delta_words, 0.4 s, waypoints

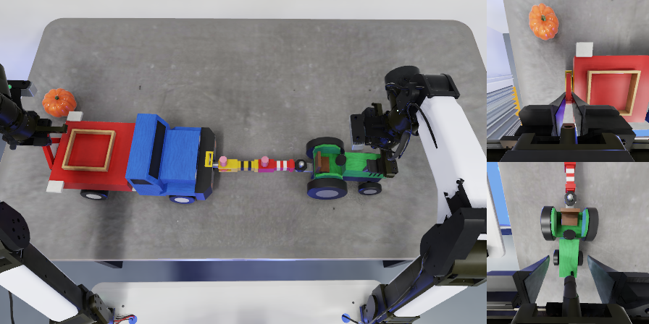R 277 694 327, -14 99 0, 4 0 100, 71. L -443 692 355, 0 99 13, 100 0 -3, 10. Camera 835, 1 91 41, 100 -1 0

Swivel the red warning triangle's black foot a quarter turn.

R down 1 tipaway 0 open 1 L down 14 tipaway 0 close 10
